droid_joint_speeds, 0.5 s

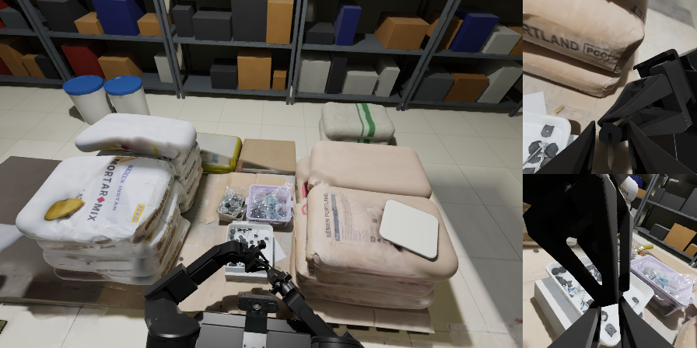R joints -4 29 45 -112 -2 -4 10, 358 -25 156, 74 67 -9, 65 -67 36, 16. L joints 33 -26 -48 98 66 -27 -58, 362 -14 174, -2 -82 -57, -95 -17 28, 30. Camera -86 -7 1218, 68 4 -73, 9 -100 3

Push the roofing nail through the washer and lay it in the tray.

[0.01, -0.01, 0.01, 0.00, 0.01, -0.01, 0.00, 1.00, -0.03, -0.29, 0.09, 0.12, 0.19, -0.11, 0.00, 0.68]
